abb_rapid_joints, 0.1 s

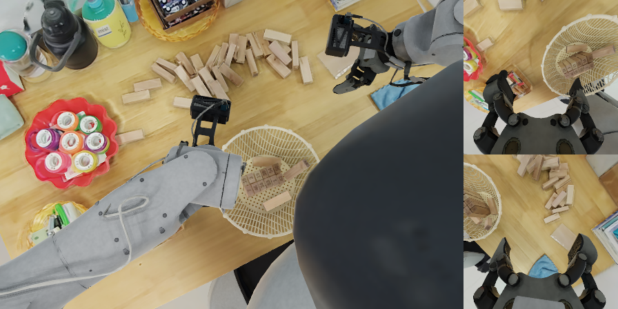R joints 31 2 -45 -122 -19 -11 37, 359 -281 172, 39 41 -82, 72 -69 0, 119. L joints 8 -56 4 -120 16 46 -68, 320 44 162, 22 -14 -97, -64 -76 -4, 112. Camera 185 83 946, 16 -10 -98, -52 -85 0
T_ROB_R: MoveAbsJ [31.4,1.9,-45.5,-122.5,-18.6,-11.2,37.2], vmax, fine, tool0;
T_ROB_R: g_MoveTo 119.1;
T_ROB_L: MoveAbsJ [8.5,-56.4,4.0,-119.5,16.3,46.0,-68.2], vmax, fine, tool0;
T_ROB_L: g_MoveTo 111.6;

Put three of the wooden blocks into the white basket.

T_ROB_R: g_MoveTo 120.5;
T_ROB_L: MoveAbsJ [7.4,-53.0,3.0,-121.4,15.4,44.9,-69.0], vmax, fine, tool0;
T_ROB_L: g_MoveTo 120.3;
